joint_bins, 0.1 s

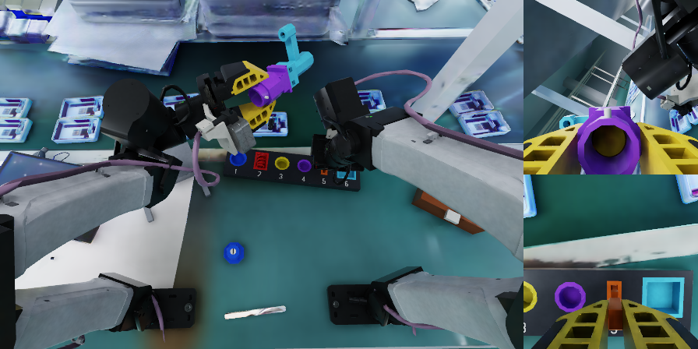R joints 19 84 48 -34 10 24, 298 -156 66, 37 -5 -93, -12 -99 1, 9. L joints -19 84 33 65 52 52, 304 -8 278, 32 -94 15, -38 -27 -88, 38. Camera 22 2 590, 41 -1 -91, -2 -100 0

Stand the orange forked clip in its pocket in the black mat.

129 126 125 131 130 129 0 128 128 128 128 128 128 54
